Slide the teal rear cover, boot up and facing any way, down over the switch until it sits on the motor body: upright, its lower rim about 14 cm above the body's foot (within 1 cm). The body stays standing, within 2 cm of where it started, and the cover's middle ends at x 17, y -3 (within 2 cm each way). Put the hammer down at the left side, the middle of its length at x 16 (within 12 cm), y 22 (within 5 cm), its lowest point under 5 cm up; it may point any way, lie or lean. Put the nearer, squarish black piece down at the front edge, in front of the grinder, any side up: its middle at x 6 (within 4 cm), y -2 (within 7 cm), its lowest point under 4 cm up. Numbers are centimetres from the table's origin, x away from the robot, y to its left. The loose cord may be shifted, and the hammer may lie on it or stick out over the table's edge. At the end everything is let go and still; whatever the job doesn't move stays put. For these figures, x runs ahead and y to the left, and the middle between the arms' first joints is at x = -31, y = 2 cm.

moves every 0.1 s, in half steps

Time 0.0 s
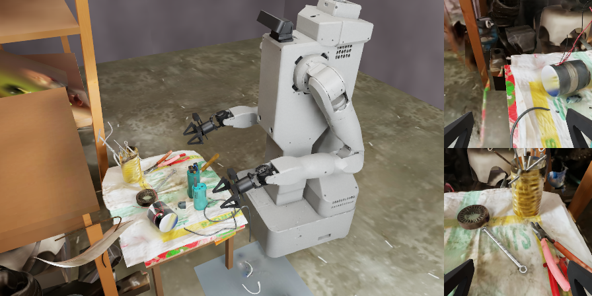C534 R454749633412537470468501595087e606739680 L494747517411534469467498594089e642739578

L495516526499506502500
L490530552499512502500
L491544565502514501500
L495544560502512501500
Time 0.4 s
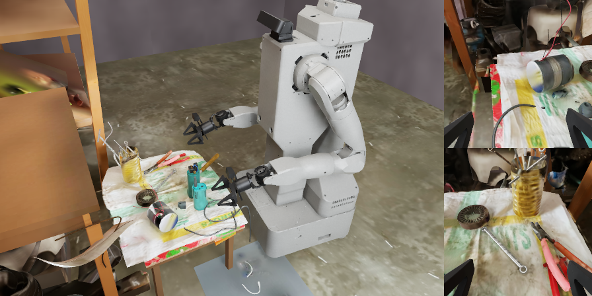C534 R454749633412537470468501595087e606739680 L492752527408531476474498597089e644738578

L493542559499514502500e520492486
L495540556499514502500e517494483
L495542556499514502495
L493542559499512502495
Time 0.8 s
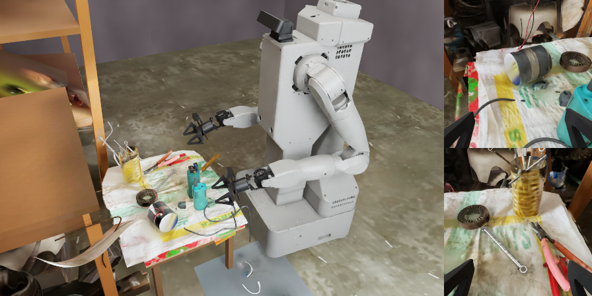C534 R454749633412537470468501595087e606739680 L490759538405529485484499599086e646737575

L492540557500512500500
L490540562500514500500
L490538556499512502500
L491536550499512502500
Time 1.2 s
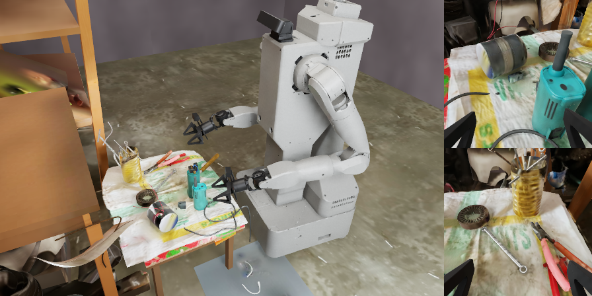C534 R454749633412537470468501595087e606739680 L489768551404528494494500600084e647737575

L494520530499508502500
L491514524499506502500
L491514524501504503500
L491516524502504501500
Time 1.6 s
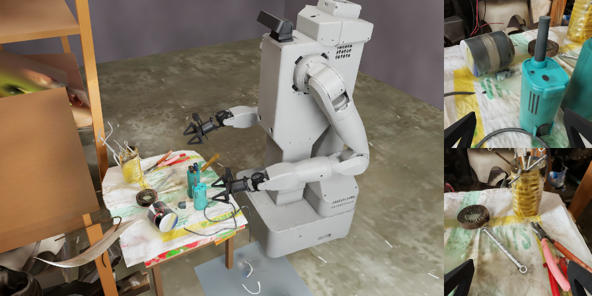C534 R454749633412537470468501595087e606739680 L488771557404527499499500600084e646738574

L493514525500506500500
L494508517
L493506512499502502500
L494506511
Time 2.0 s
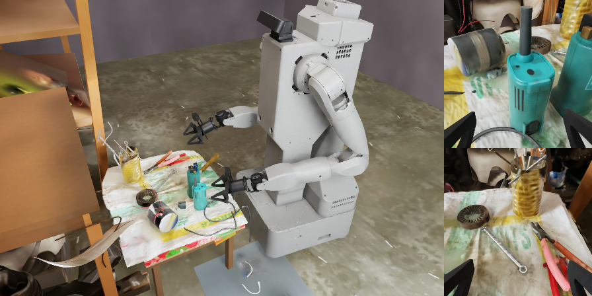C534 R454749633412537470468501595087e606739680 L487774560404527502502501600084e646738574

L495506513502502501500
L493504512
L494504511502502501500
L494500506
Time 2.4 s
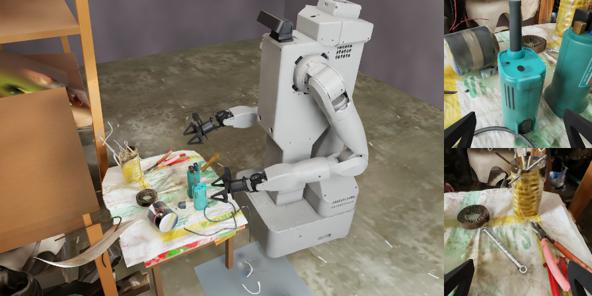C534 R454749633412537470468501595087e606739680 L487775563404526503504501600084e645738574

L496498501
L496498501
hold
L497498501
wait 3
L474506501
L453510502
L444510501
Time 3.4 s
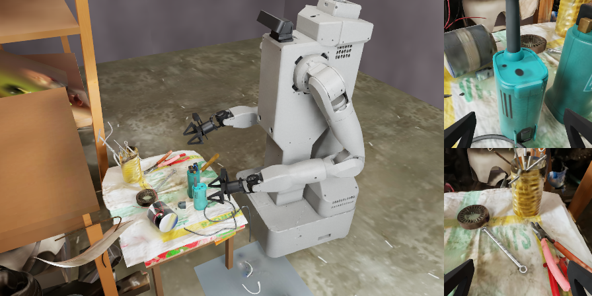C534 R454749633412537470468501595087e606739680 L482777563404526504504500600084e641740574

L461502501
L474504501500498500491
L478510503500498500491
L478512503500498500495
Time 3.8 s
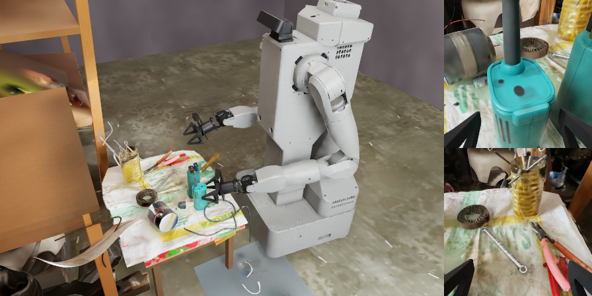C534 R454749633412537470468501595087e606739680 L476778564404526503504500600075e635742575

L478504501
L482502498
L484504498
L483504500
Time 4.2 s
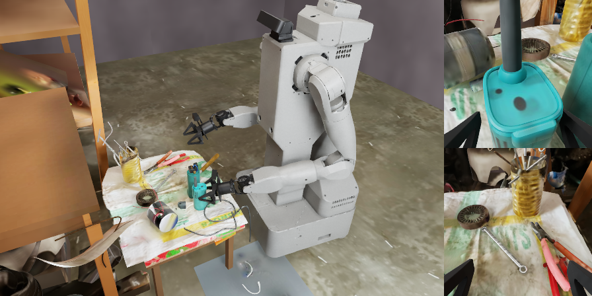C534 R454749633412537470468501595087e606739680 L473779563403526503503500600075e631743575

L483502500e485506488
L487502500e490504486
L494502500500502500460
L501504496499500497460
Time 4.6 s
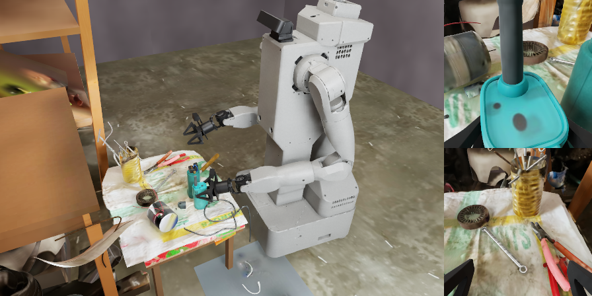C534 R454749633412537470468501595087e606739680 L470779565403525504504500600058e629744573

L502504494499500497460
L501504496498500499460
L503502497500500500460
L503502497500500500460
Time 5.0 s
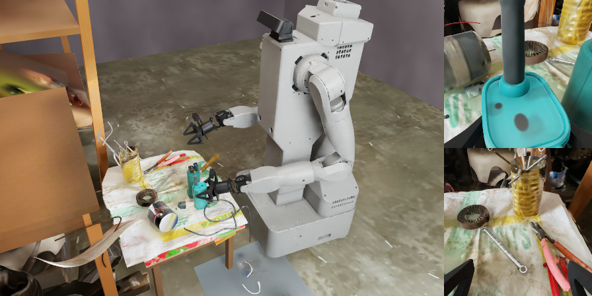C534 R454749633412537470468501595087e606739680 L470779565403525504504500600057e630744572

L503502497
L501502498
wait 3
L500454500500510500490
L499406502500522500490
L498370499499532504490
L495362496498536506490
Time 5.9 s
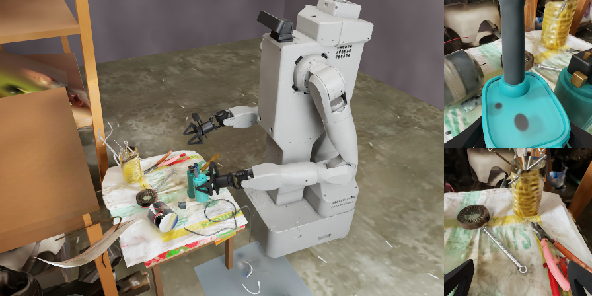C534 R454749633412537470468501595087e606739680 L472764565406528520521499598057e631744563

L494366498499538504490
L494366498498538506490
L492366504498538506490
L493370508498538506490
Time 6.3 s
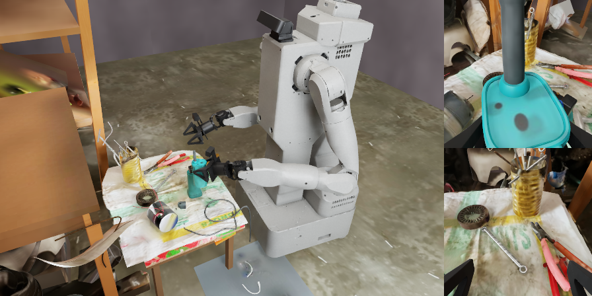C534 R454749633412537470468501595087e606739680 L471741566415528545546498589057e625744545

L486390527498538506490
L483408543498540506490
L478442560501534504490
L477466564501526504490
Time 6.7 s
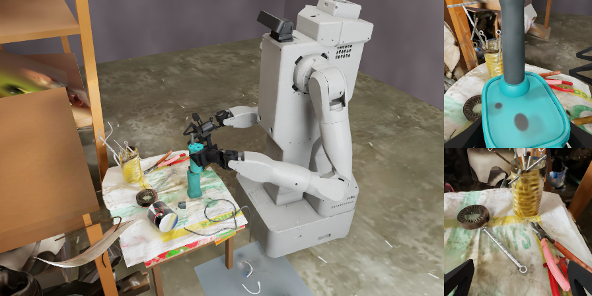C534 R454749633412537470468501595087e606739680 L468727574428527564566501575057e612743532

L479482558501520503490
L486486544502516501490
L487492531501512503490
L489496526501510504490
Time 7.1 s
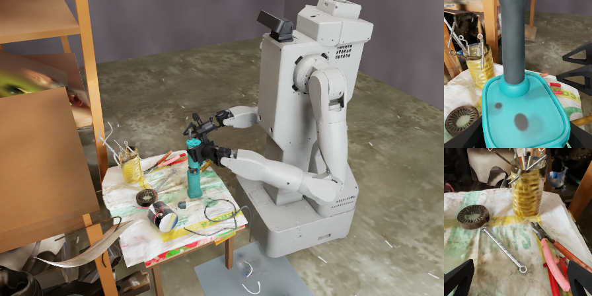C534 R454749633412537470468501595087e606739680 L466727581435527571574500568057e605744531

L491502526501508503490
L495502526502508501490
L496496524501506503490
L495494519501506504490
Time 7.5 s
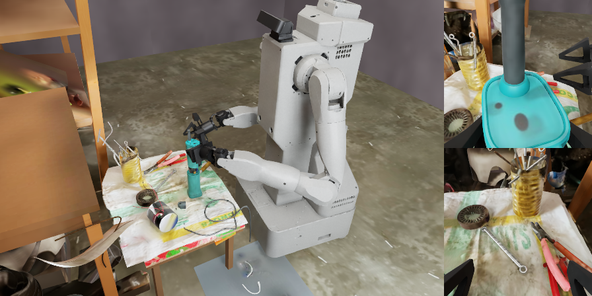C534 R454749633412537470468501595087e606739680 L465730585438528573576500565057e603744531

L495494519501506503490
L495496519501506503490
L496496518
L498492512
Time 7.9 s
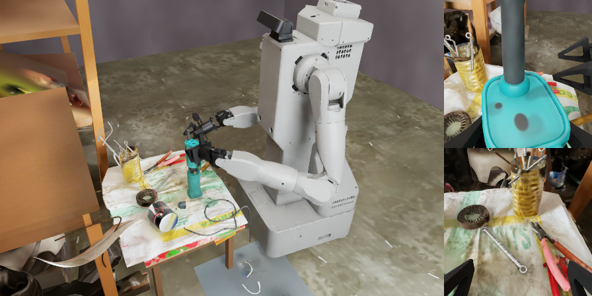C534 R454749633412537470468501595087e606739680 L464731586439528574577500563057e601744531

L501490509
L501488509
L501488509
L500490506
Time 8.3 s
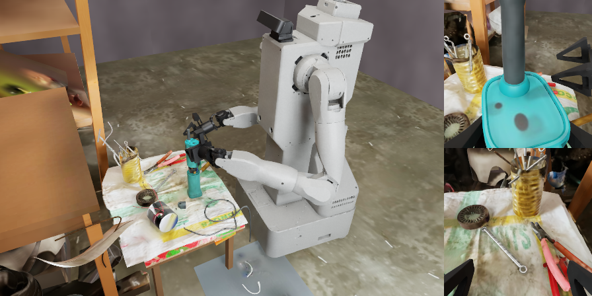C534 R454749633412537470468501595087e606739680 L464731587439527575578500563057e601744532

L501492504
L501496503
hold
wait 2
L497508508
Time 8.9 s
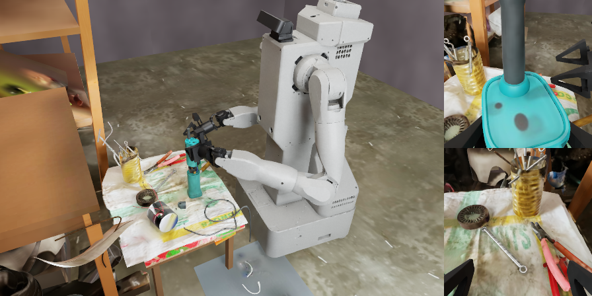C534 R454749633412537470468501595087e606739680 L464730587440527575578500563057e601744532

L495514513
L495536509
L496550501
L499556496
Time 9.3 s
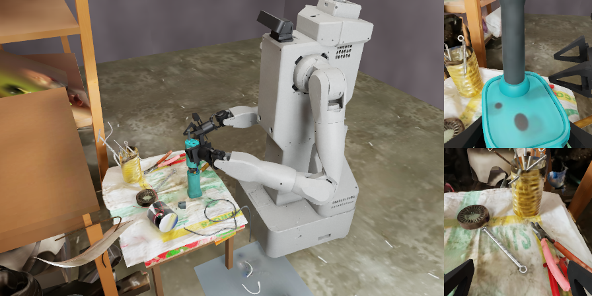C534 R454749633412537470468501595087e606739680 L464735590440526576579501561057e601744533

L502548494
L501538496
L499528497
L499524497
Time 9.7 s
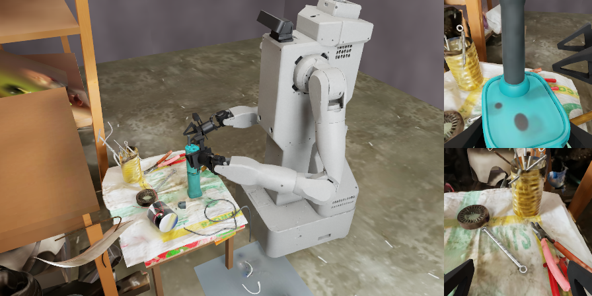C534 R454749633412537470468501595087e606739680 L464741589440526576579501562057e603744534

L501522498
L501522498
L501524498
L501526498
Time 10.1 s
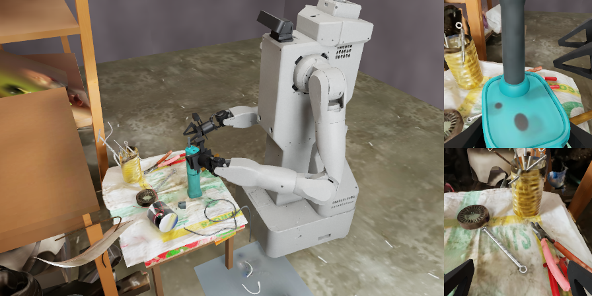C534 R454749633412537470468501595087e606739680 L464743589440526576579501562057e603745534

L499520497
L501514498
L501510498
L501510496
L501512496
L501512498
L501508498
L501506498
L501506498
L500506500
L500506500
L501504498
L501504498
L501504498
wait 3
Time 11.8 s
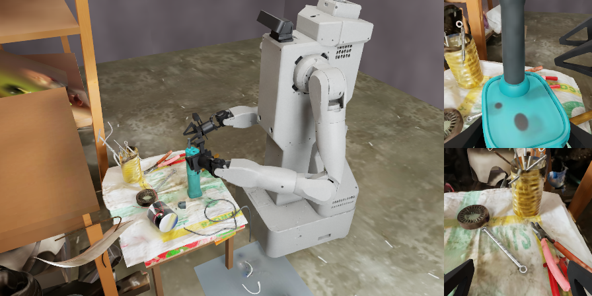C534 R454749633412537470468501595087e606739681 L463744589440525576578501562057e603745534

R514522503505488493500 L500504500500500500530
R530546506511478487500 L500504500500500500530
R534554512514476486492 L518494479500502500526
R530554517514478486492 L536472458502502501507
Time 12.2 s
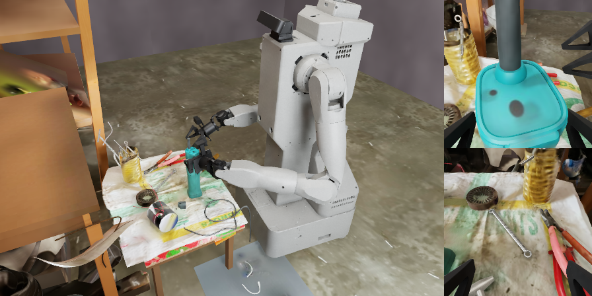C534 R459756634420545461455499590083e605737690 L466745588440526576578500562085e605744533

R524542509510480489494 L542470449
R528544510510480489493 L535480438496496499500
R535552510514476486493 L534484440498492495500
R524540509510484489495 L523484466
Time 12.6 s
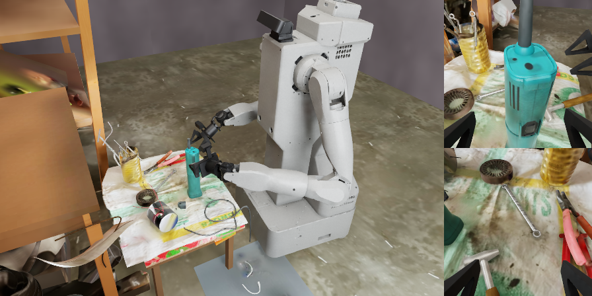C534 R464765635430554453443497582075e603734702 L472743575438529572575499566085e613742528

R523542513510482489492 L502496471495488492496
R531548507511476487492 L486500463491478484500
R538560512514472484490 L480496455491474484493
R536560519516472485493 L476494453491472484500
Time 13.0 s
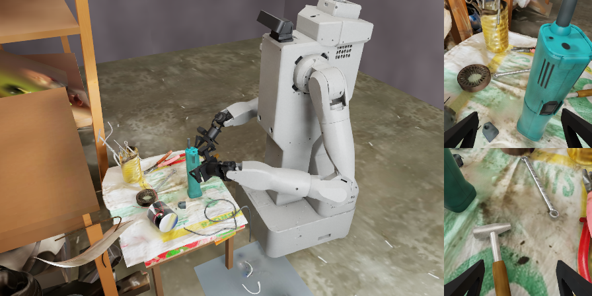C534 R470774636444563447430498571065e598731713 L470746565431543559563495578078e614742528

R536560517516472485490 L471502456492472482494
R538558514516472485492 L466498458493472485500
R535560515516472485489 L461494460490472486494
R534558517516472485493 L460494464491472484500
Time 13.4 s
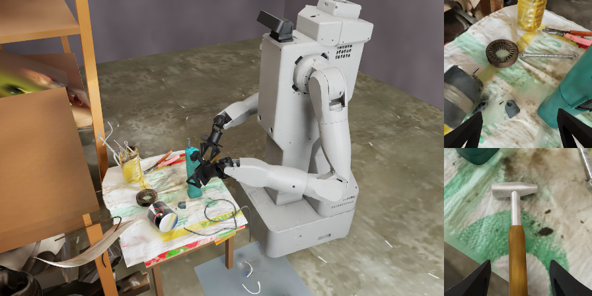C534 R480787638463574444417501555053e591726724 L465750556428558539544494590071e610743531

R516534514509484493500 L458492468493474485494
R497508509 L461496467491472484500
R495500502 L471488485496484492500
L476496472492484487500e452428325
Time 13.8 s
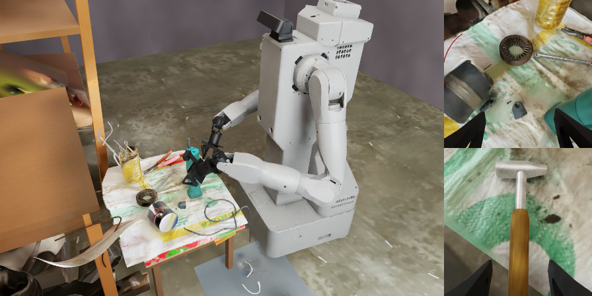C534 R480790640468577445414501552052e587725728 L460750556429564529531492595066e602742526

L470502447485476484500e437416326
L465498443485474484500e428422357
L465494449486478484492e432436393
L471492458490482488492e443452428
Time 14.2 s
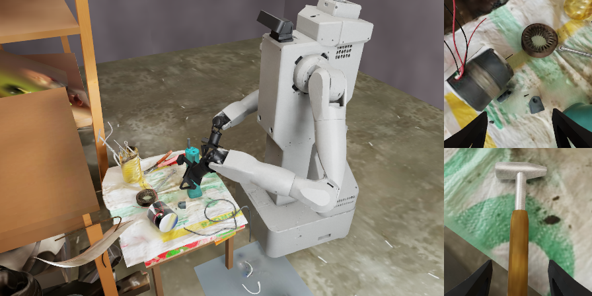C534 R480789640467577445414501551052e587725728 L456753548433573514517497598060e594732507

L472486466494486494500e456468457
L475482480496492499500
L480488491498494499500
L484494496499494496500e473486486
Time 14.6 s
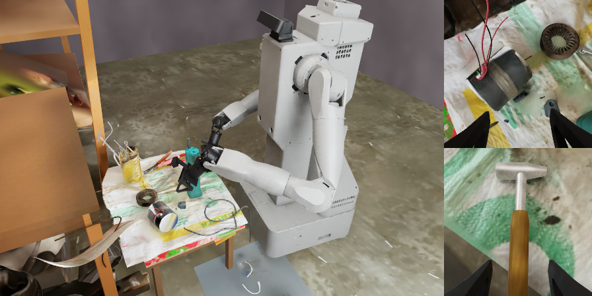C534 R480789640467577445414501551052e587725728 L453753543435576506510500600058e588729503

L485494501501494496500e471482481
L482482496
L486480486
L493488495
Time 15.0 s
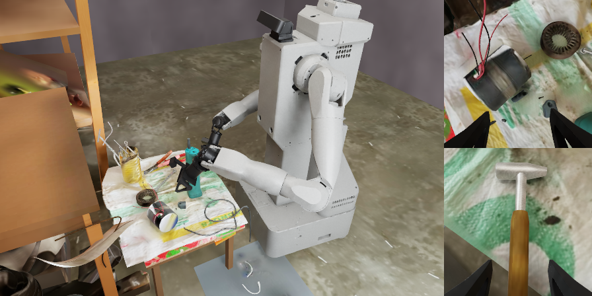C534 R480789640467577445414501551052e587725728 L451753544437577505508500600058e585727501

L494488500
L495490502
L495490502
L495490502
L496492501
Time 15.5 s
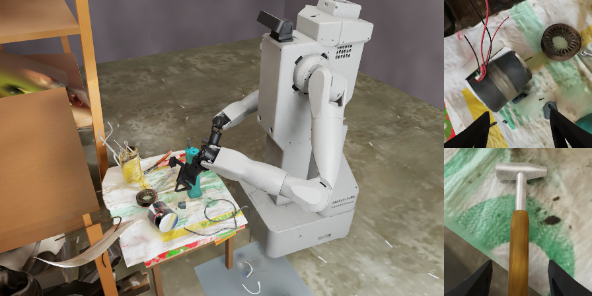C534 R480789640467577445414501551052e587725728 L451752543436577505508500600058e585727501

L498496499
hold
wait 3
R493512489
R488522481
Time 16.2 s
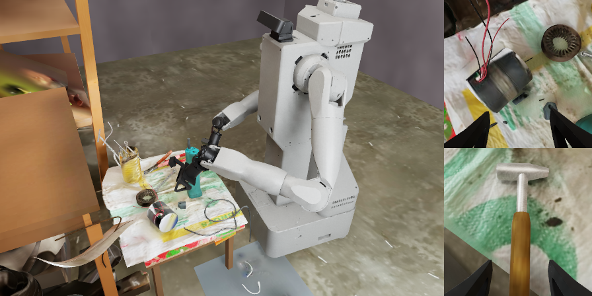C534 R480791638468577444414501551052e587726727 L451752543436577505507500600058e585727501

R482522479500502500500
R485512488
R490510492502502501493
R491514495502502501493
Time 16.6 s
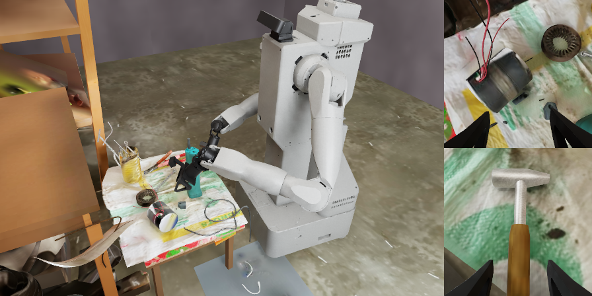C534 R478793635467576445415501552048e585728724 L451752543436577505507500600058e585727501

R494516494
R494514494
R494512494
R492512493
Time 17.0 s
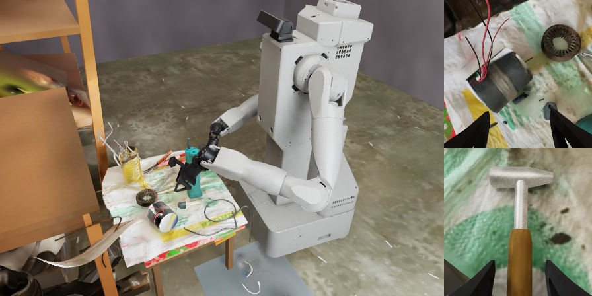C534 R477796634467577445415501552047e584730722 L451752543436577505507500600058e585727501

R493512495
R494506498500500500460
R497502501502500501460
R499502502502500501468
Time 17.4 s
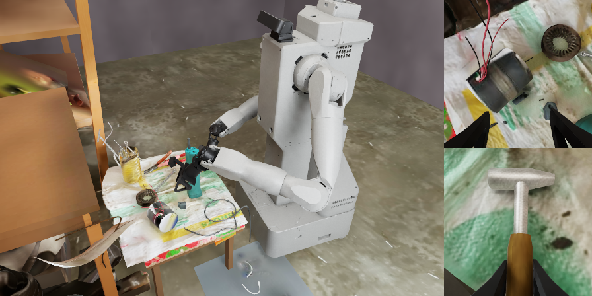C534 R476797633467577445415501552023e583731721 L451752543436577505507500600058e585727501

R499502504502500501478
R499502502502500501478
R499502504502500501478
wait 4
R502456501500496500490
R503410499500492500490
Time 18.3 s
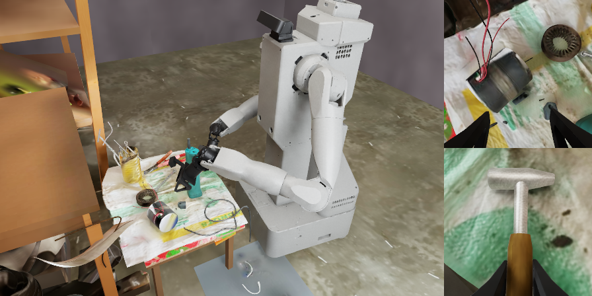C534 R477794633468578446414501551023e583730722 L451752543436577505507500600058e585727501

R520410475497486501490
R533438457497486503490
R540468453498488499490
R549480446497490497490
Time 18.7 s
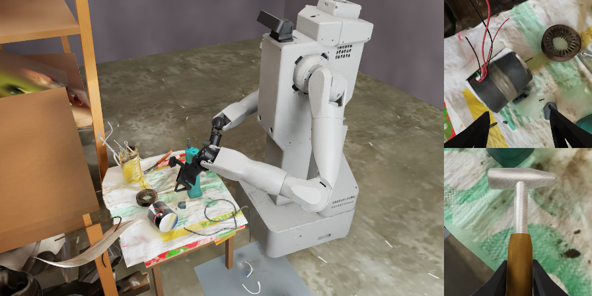C534 R484785627473578444410500544023e582728726 L451752543436577505507500600058e585727501

R548484445496490499490
R542486449496492501490
R538486441496492501490
R536486434496492501490
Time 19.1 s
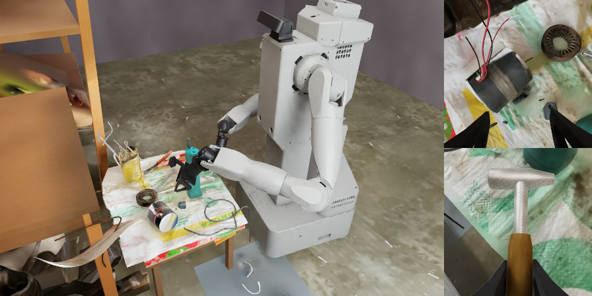C534 R493785617477579443408501539023e583729724 L451752543436577505507500600058e585727501

R528482436495492502490
R521480431495492502490
R516484425496492501490
R506482430496494501490
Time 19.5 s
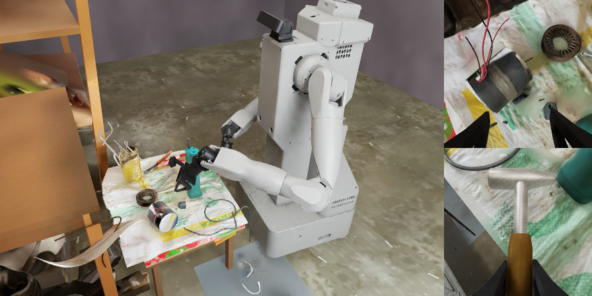C534 R499784604480578441406501533023e581733718 L451752543436577505507500600058e585727501

R502484429496492501490
R501486426496490501490
R499486427496490501490
R496484424496490501490
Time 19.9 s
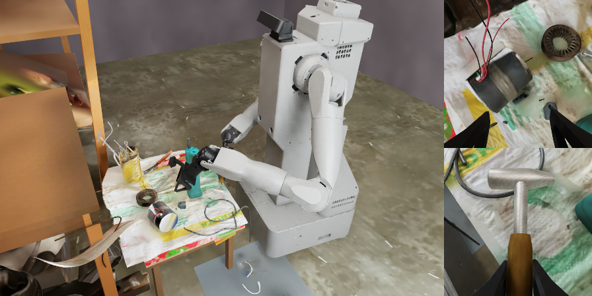C534 R500784591484578440404500527023e575738711 L451752543436577505507500600058e585727501

R494484421496490501490
R490484426496490501490e472526441
R489482424496490501490e472526437
R491484420496492499490
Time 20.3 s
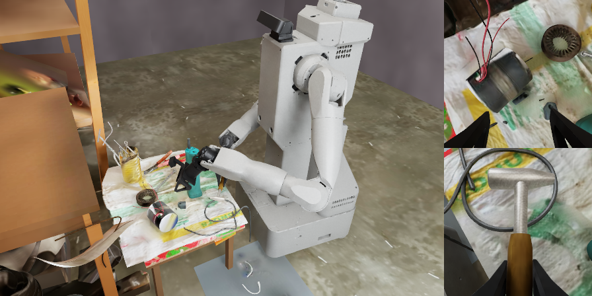C534 R500784578487579440402500520023e568742700 L451752543436577505507500600058e585727501

R492484423496492499490
R487482423496492501490
R488484421496492501490
R486484427496492501490
